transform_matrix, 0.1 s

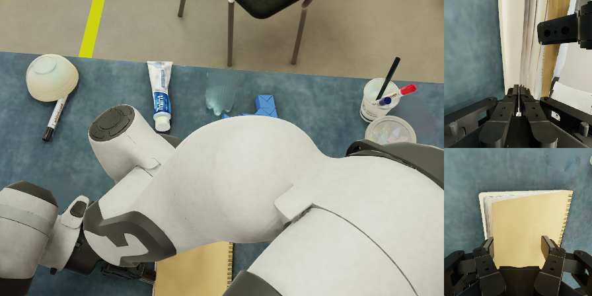R 299 27 61, -20 -22 -96, 2 -98 22, 60. L 223 77 26, -20 -86 -47, 0 -48 88, 1. Camera 48 -63 1008, 41 2 -91, 4 -100 0
right matrix: 0.980 0.024 -0.197 0.299 -0.021 -0.975 -0.221 0.027 -0.197 0.221 -0.955 0.061; gripper: 0.060
left matrix: 0.979 -0.004 -0.205 0.223 -0.182 -0.481 -0.858 0.077 -0.095 0.877 -0.471 0.026; gripper: 0.001

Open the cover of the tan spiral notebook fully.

right matrix: 0.978 0.009 -0.207 0.293 -0.019 -0.991 -0.130 -0.006 -0.206 0.131 -0.970 0.107; gripper: 0.043
left matrix: 0.977 0.004 -0.211 0.226 -0.183 -0.485 -0.855 0.077 -0.106 0.875 -0.473 0.014; gripper: 0.000
